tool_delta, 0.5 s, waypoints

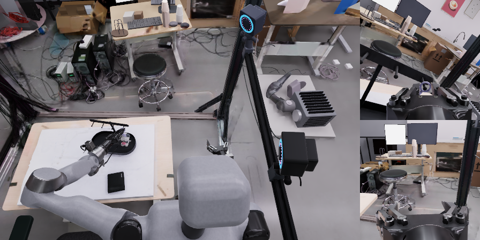R 210 1171 658, -22 27 94, 97 -2 23, 88. L -346 1121 691, 43 24 87, 82 -51 -26, 23. Camera 1307, 0 83 56, 100 0 0

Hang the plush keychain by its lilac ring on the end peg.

L503497513500500500490
